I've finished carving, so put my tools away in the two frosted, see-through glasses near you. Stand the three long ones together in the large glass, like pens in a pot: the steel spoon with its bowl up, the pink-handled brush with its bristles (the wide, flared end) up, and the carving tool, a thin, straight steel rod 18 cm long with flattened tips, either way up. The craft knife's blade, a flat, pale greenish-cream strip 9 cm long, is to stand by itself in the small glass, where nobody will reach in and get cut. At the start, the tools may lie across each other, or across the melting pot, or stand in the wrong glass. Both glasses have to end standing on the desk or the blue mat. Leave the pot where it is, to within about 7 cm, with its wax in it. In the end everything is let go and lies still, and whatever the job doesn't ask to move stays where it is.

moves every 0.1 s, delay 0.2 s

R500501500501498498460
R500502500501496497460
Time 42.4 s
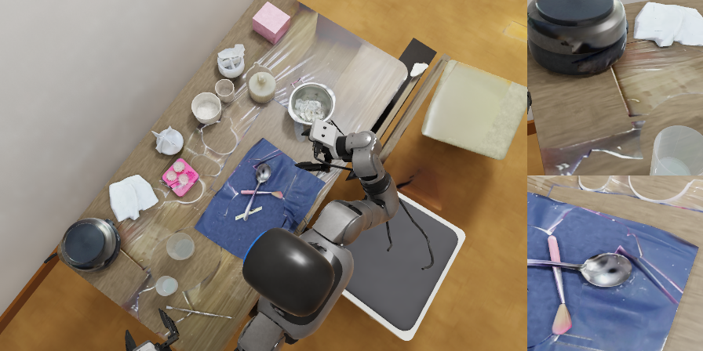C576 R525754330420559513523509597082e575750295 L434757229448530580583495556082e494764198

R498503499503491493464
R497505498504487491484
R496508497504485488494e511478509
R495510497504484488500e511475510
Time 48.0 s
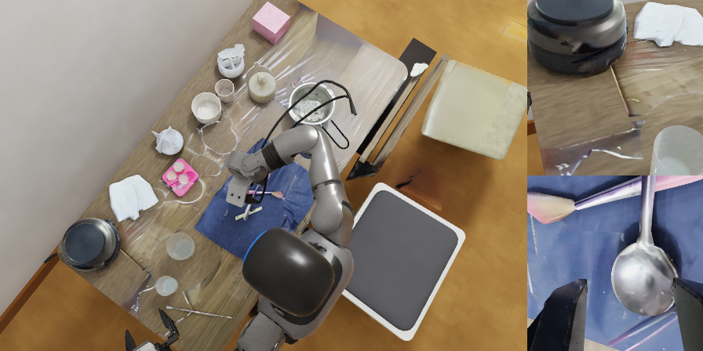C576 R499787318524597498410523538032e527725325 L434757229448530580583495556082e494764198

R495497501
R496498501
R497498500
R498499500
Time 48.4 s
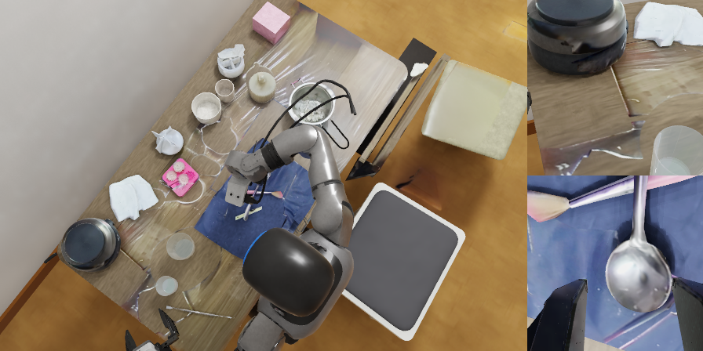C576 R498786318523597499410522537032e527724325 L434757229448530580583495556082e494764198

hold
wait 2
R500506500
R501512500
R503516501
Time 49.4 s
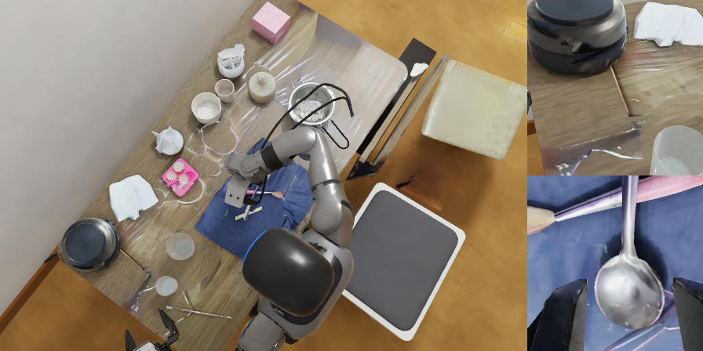C576 R497790318521598498409520537032e527727325 L434757229448530580583495556082e494764198

R504513501
R504512501
R504511501
R504510501
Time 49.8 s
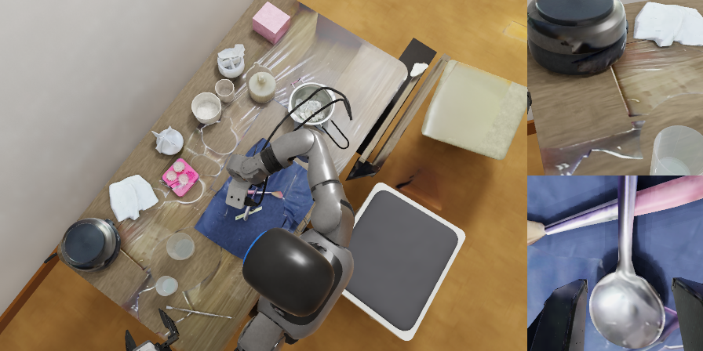C576 R497794318521598498409520537032e526729324 L434757229448530580583495556082e494764198

R505510501
R504508501
R504507500
R504507500
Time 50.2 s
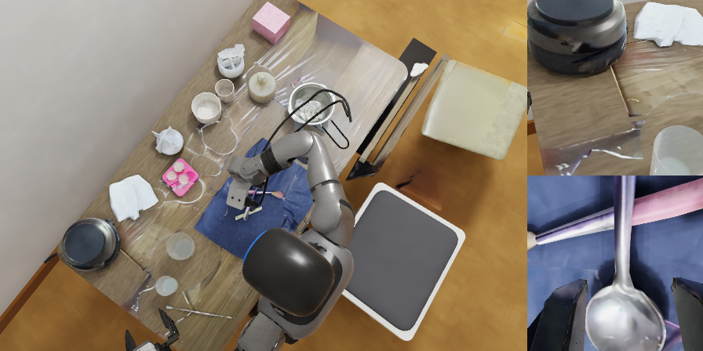C576 R498797318521598499409520537032e526731324 L434757229448530580583495556082e494764198

R505508500
R505507500
R504507500
R504506500
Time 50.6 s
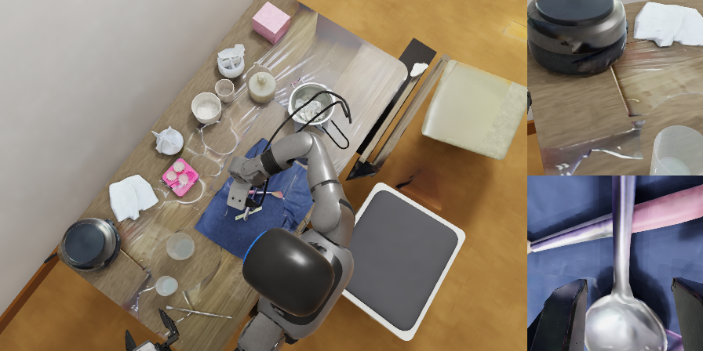C576 R498799318521598499409520538032e526732323 L434757229448530580583495556082e494764198

R504506500
R505506501
R505507500
R505507500
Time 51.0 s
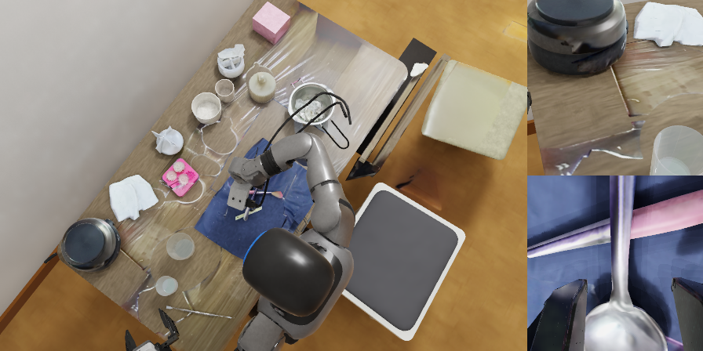C576 R498800318521598499409520538032e526732323 L434757229448530580583495556082e494764198

R504507500
R504506500
R504506500
R505506500
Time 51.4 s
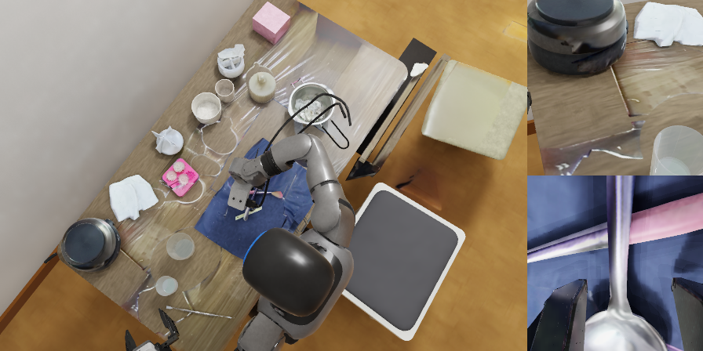C576 R498802318521598499410520538032e526733323 L434757229448530580583495556082e494764198

R505505500
R505503500
R504503500
R504503500
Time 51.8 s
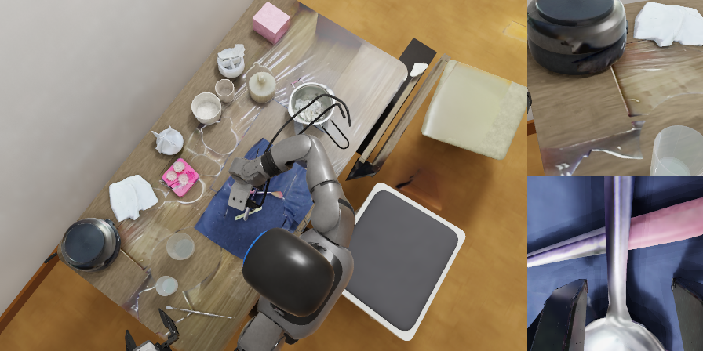C576 R498803318521598499410520538032e526734323 L434757229448530580583495556082e494764198

R504503500
R504502500
R503502499
R503502500
R503502500
R503501499
R503501499
R503501499
R503501499
R503501499
R503501499
R503502499500501499468
R503501499500501499468
R502501499499501499483
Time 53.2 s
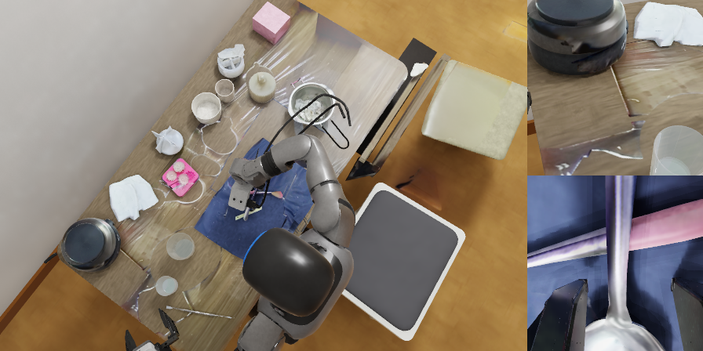C576 R498803318521598499409519538025e526734323 L434757229448530580583495556082e494764198

R499500499500500500494
R499499500500500500494
R499499500500500500494
hold
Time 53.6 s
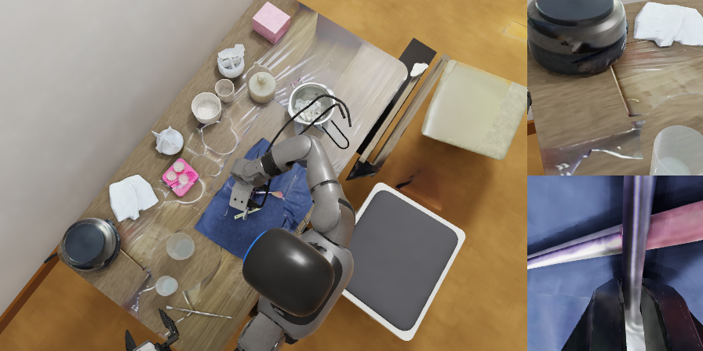C576 R499803318522598499410521538007e526734322 L434757229448530580583495556082e494764198

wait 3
R499495501
R499491500
R497486499502498502494
R496483499503496503494
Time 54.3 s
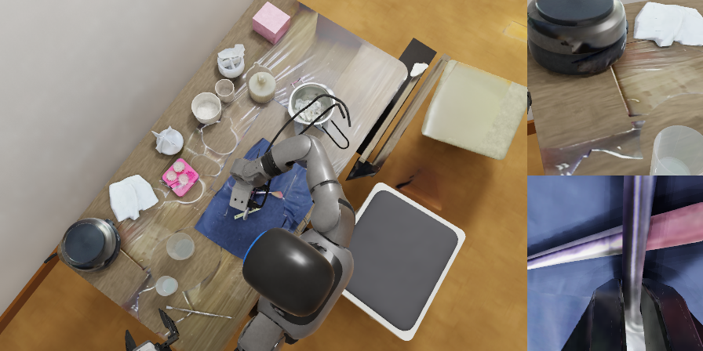C576 R500803318523597499410521538007e526734323 L434757229448530580583495556082e494764198

R495481499503495503494
R494483498505492504494
R492484497507489505494
R492487497508489505494
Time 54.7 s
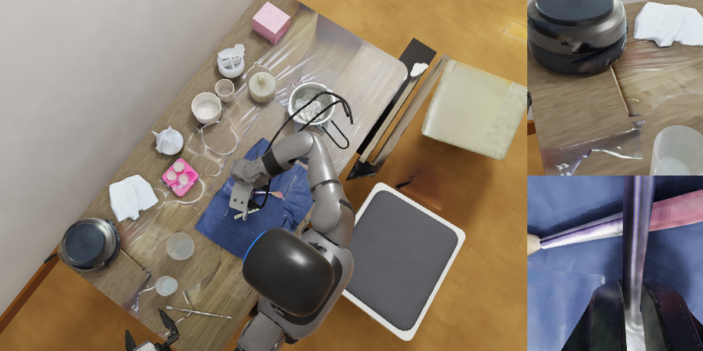C576 R499797317520598502408518535007e526731324 L434757229448530580583495556082e494764198

R491487497508489505494
R490488496508489505494
R488487494508488505494
R491491496506491504494
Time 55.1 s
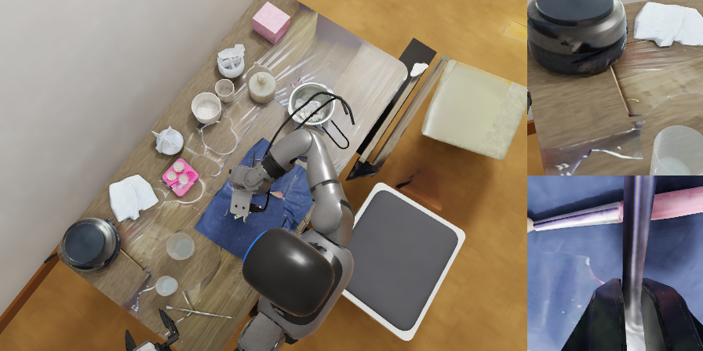C576 R496793316514598513404511524007e525728324 L434757229448530580583495556082e494764198

R491491496505493504494
R489491495505492504494
R487489493506491505494
R487489494507491505494
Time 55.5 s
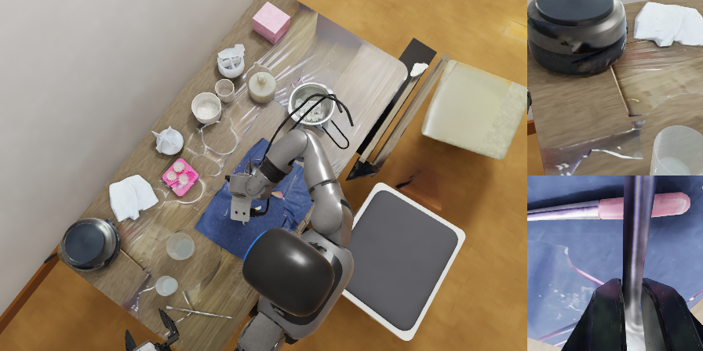C576 R493790314509598520401506514007e522727323 L434757229448530580583495556082e494764198

R487489494506491505494
R487489494506491505494
R487489493506491504494
R487489493506492504494
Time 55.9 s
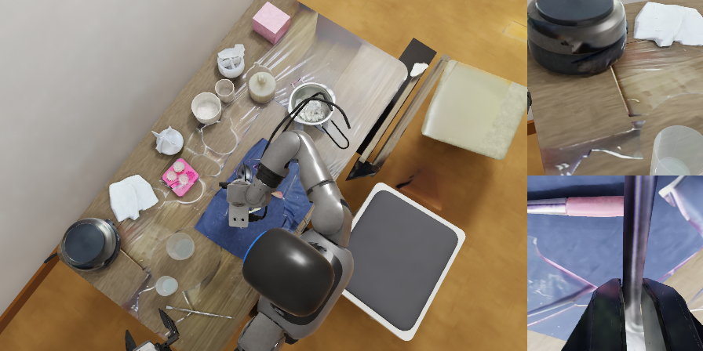C576 R489786312501596527400500504007e518725322 L434757229448530580583495556082e494764198

R488490494505493504494
R488491494504494504494
R487490494504493504494
R486489493505492504494
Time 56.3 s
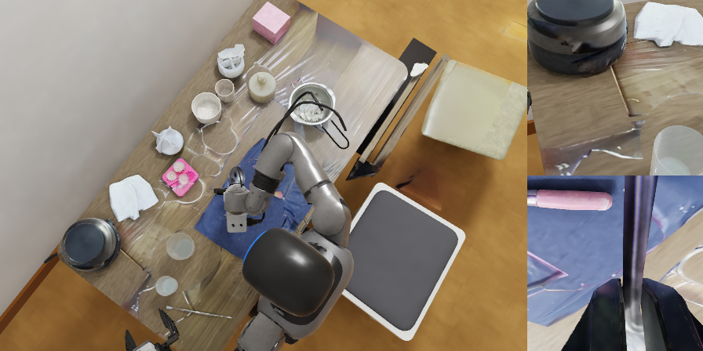C576 R485783309495594533400497495007e514723320 L434757229448530580583495556082e494764198

R486489493505492504494
R486490492505492504494
R486490493505493504494
R486490492505493505494
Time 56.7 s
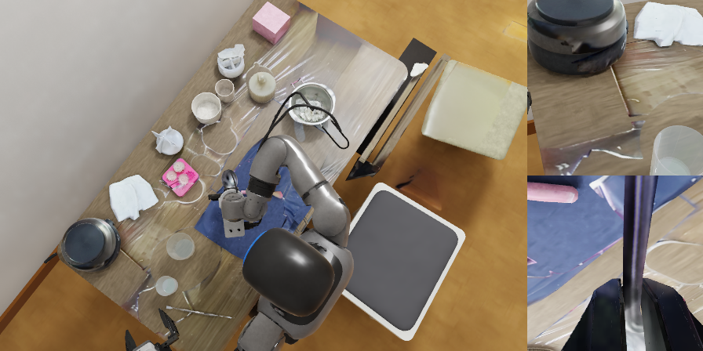C576 R481780306489592537401494486007e510721317 L434757229448530580583495556082e494764198

R486489493505493505494
R485489493505493505494
R485489493505493504494
R488492495504495503494e491489491
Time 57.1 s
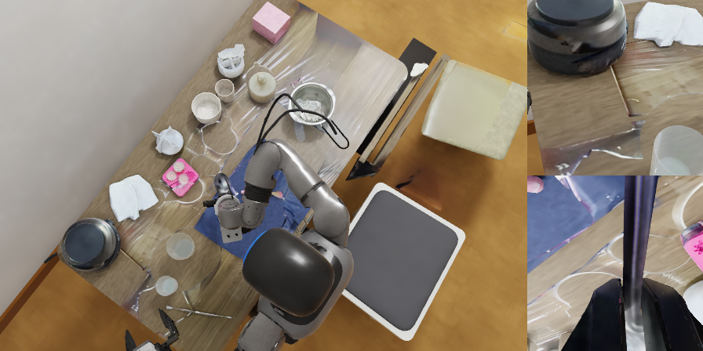C576 R476777304482590541403491477007e507719314 L434757229448530580583495556082e494764198

R488492495504495504494e491489491
R489493495504495503494
R487492494504494503494
R485490494505494504494
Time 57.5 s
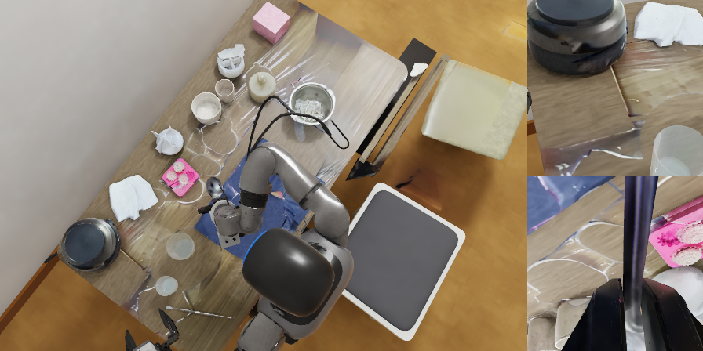C576 R473775301477587543405490469007e503716311 L434757229448530580583495556082e494764198

R485490493505494504494
R488492495504495504494
R487491495504495504494
R486490495504494504494
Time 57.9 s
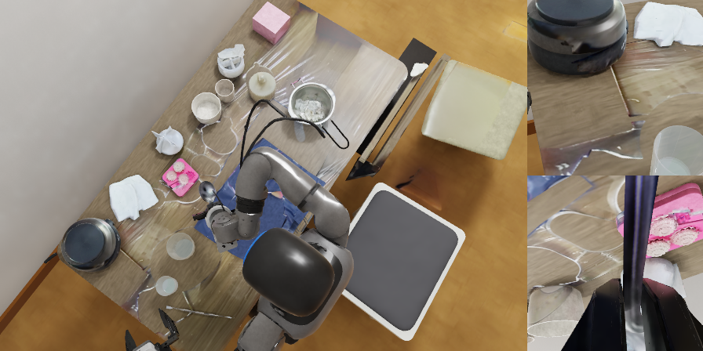C576 R469772298471584545408489462007e501714308 L434757229448530580583495556082e494764198

R484489493505493504494
R484490493505493505494
R484490492505493505494
R487491495504495504494
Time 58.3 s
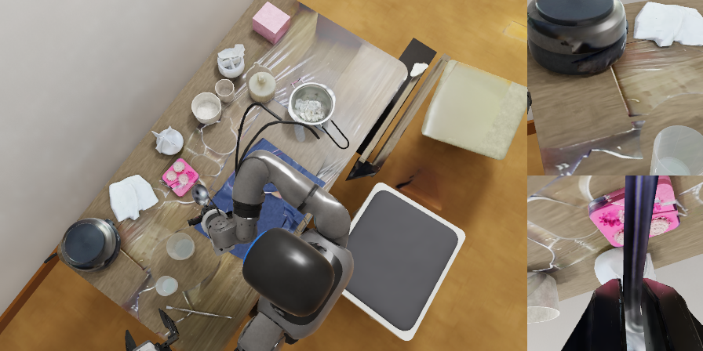C576 R465770295466581547411488455007e499713305 L434757229448530580583495556082e494764198

R486491495504495504494
R485491494504494504494
R484489493505493505494
R483489493505492505494
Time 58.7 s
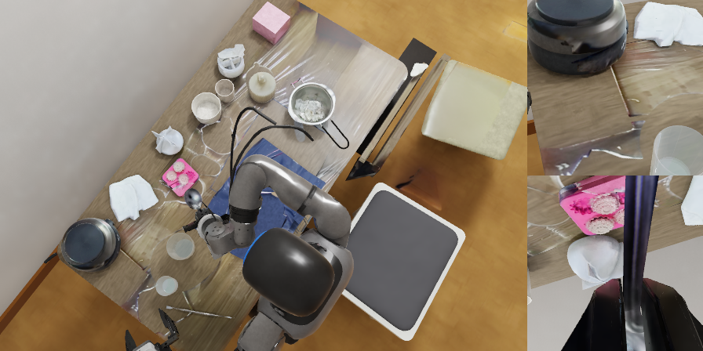C576 R461768293460578548415488449007e498711302 L434757229448530580583495556082e494764198

R483489492505492505494
R483489492505492505494
R483489492505492506494
R482489493506492506494
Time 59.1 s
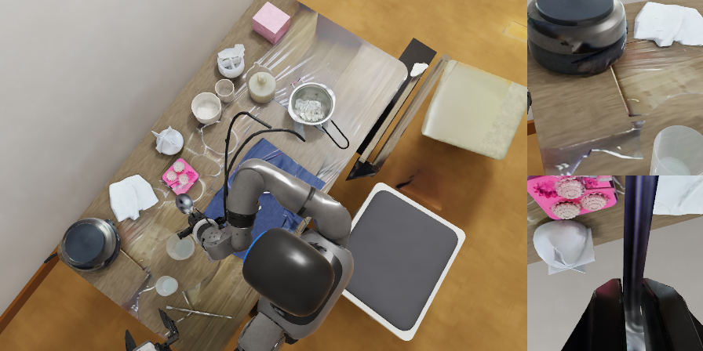C576 R457765290453574548420488441007e497710299 L434757229448530580583495556082e494764198

R482489492506492505494e497493489
R484490494505493505494
R486491495505493504494
R486492494505493505494
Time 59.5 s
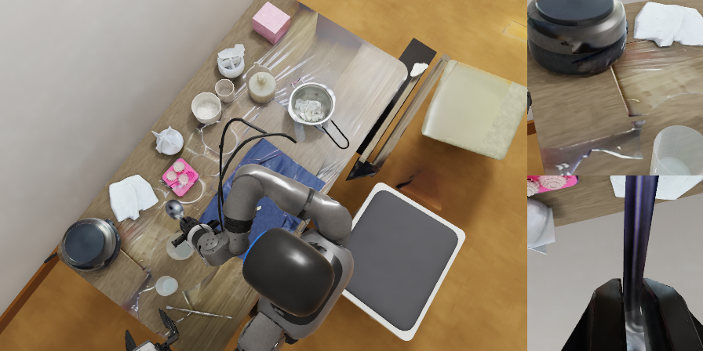C576 R452763286445569547427488433007e495709296 L434757229448530580583495556082e494764198

R484490492506492506494
R483489493506492506494
R487491496505494505494
R488492497504494505494
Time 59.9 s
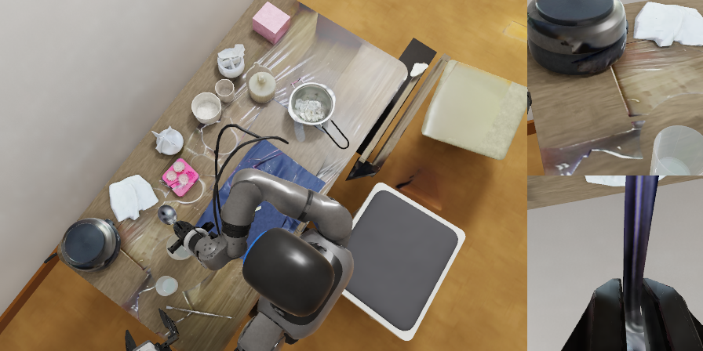C576 R448761284439565545434489426007e495708293 L434757229448530580583495556082e494764198

R488492496505493505494
R487491495505493505494
R487491495505493505494
R488492497505494505494
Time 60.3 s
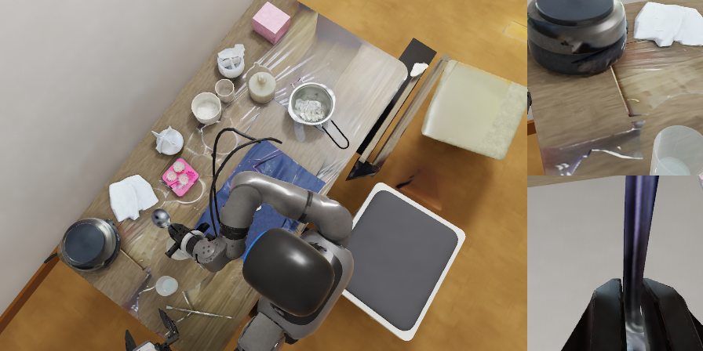C576 R445760282433561543440491421007e494707292 L434757229448530580583495556082e494764198

R490493498504495504494
R491493498504495504494
R491493498504494505494
R490493497505494505494
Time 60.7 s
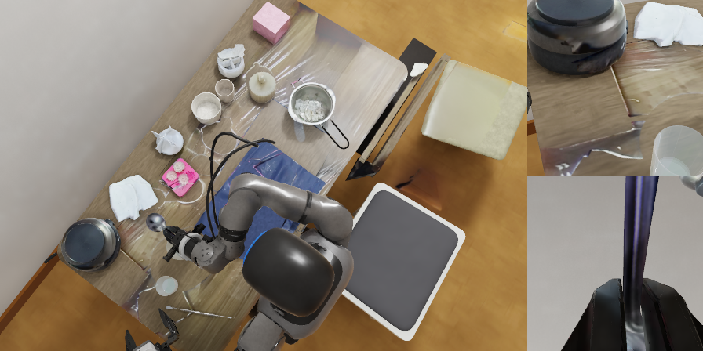C576 R443759280429557541446493416007e494707290 L434757229448530580583495556082e494764198

R491493498504494505494
R491493498504495505494
R492493499504495504494
R492493500504496504494
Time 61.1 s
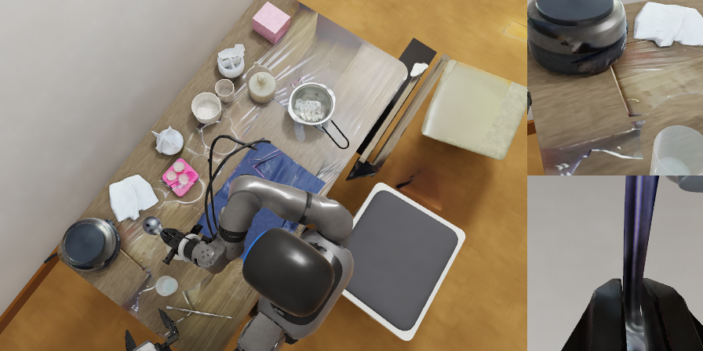C576 R441758279425553538452494413007e494707290 L434757229448530580583495556082e494764198

R493494500503497504494
R493494500503496504494
R493494499504495504494
R493495499504495505494
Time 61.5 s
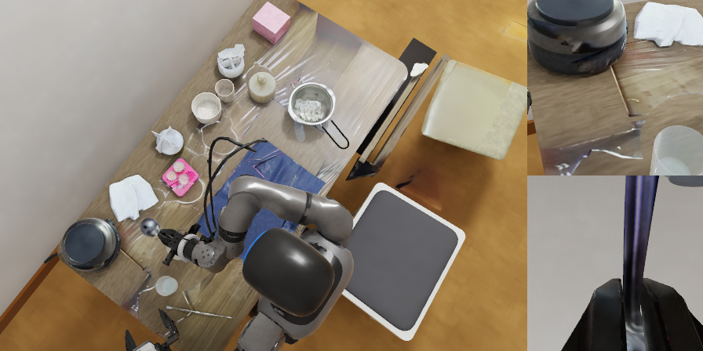C576 R440758278422551536456496410007e494707289 L434757229448530580583495556082e494764198

R493495499504494505494
R492495499504494505494
R493495500504495504494
R494496501504496504494
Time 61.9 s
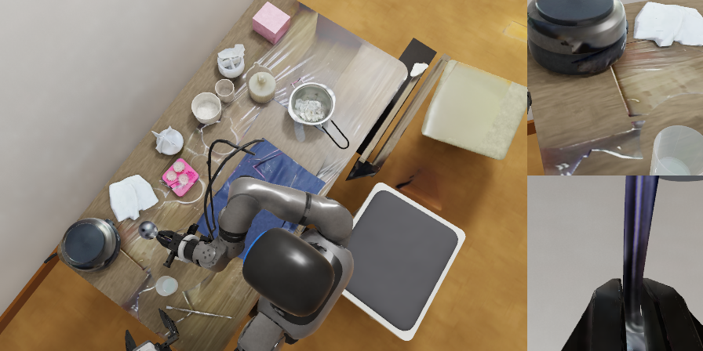C576 R438758277418547533462498408007e494708289 L434757229448530580583495556082e494764198

R494497500504495504494
R494497500503496504494
R495497501502498503494
R496497502501499503494
